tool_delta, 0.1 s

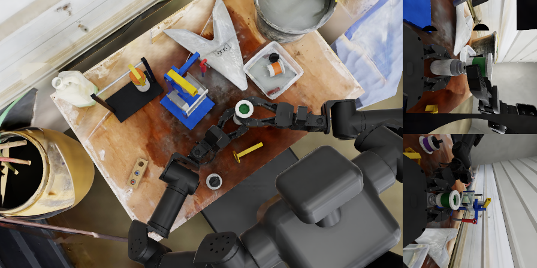R 131 1059 215, -97 18 17, 17 0 98, 46. L 151 1167 218, 67 33 67, 71 -1 -70, 50. Camera 1210, 0 99 12, 100 0 0

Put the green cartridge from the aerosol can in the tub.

R519519511498494499454 L500499499500500500525
